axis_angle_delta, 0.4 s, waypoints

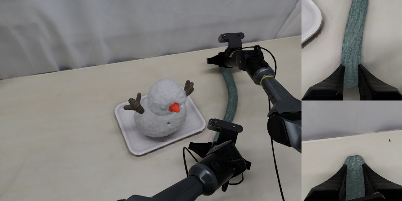R 693 -351 12, 71 -6 -70, -7 -100 1, 21. L 317 -193 16, 38 -23 -90, -51 -86 0, 19. Camera 92 41 668, 56 -10 -82, -17 -99 0

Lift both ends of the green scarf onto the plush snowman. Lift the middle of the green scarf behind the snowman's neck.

right position: -0.1 0.0 0.0; rotation: 0.96 -0.07 -0.27 0.5; gripper: 0.0
left position: 0.1 -0.1 0.0; rotation: -0.91 -0.19 -0.37 0.4; gripper: 0.0
